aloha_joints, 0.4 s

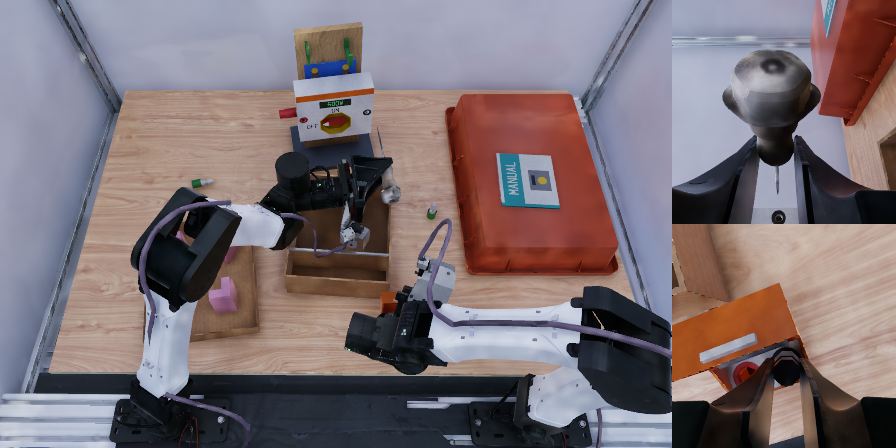R joints 73 85 47 -51 46 93, 160 -112 59, 69 -19 -70, -32 -95 -5, 19. L joints -31 120 64 56 50 90, 416 -66 168, 16 -99 -1, -1 1 -100, 24. Camera -164 10 947, 51 2 -86, 1 -100 -1
[-0.544, 2.098, 1.111, 0.973, 0.877, 1.579, 0.28, 1.280, 1.477, 0.823, -0.895, 0.795, 1.618, 0.21]

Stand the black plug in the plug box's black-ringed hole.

[-0.544, 2.098, 1.111, 0.973, 0.877, 1.579, 0.00, 1.284, 1.476, 0.829, -0.906, 0.796, 1.623, 0.39]
